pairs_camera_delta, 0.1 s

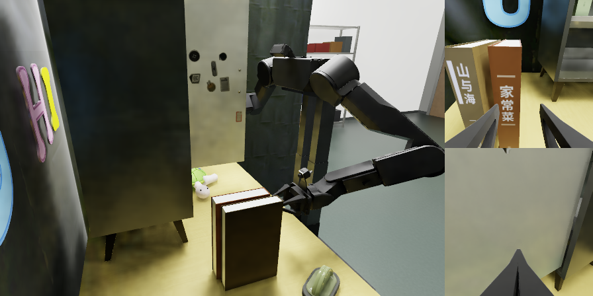R -68 -139 1281, -14 34 -93, -99 -4 14, 0. L 171 173 836, -95 10 -31, -32 -36 87, 46. Camera 651, 0 -94 -34

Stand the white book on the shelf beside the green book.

R: position x=+0 y=+0 z=+0 | L: position x=+18 y=+52 z=-24 rotation rx=-1.8 ry=-0.2 rz=-1.4
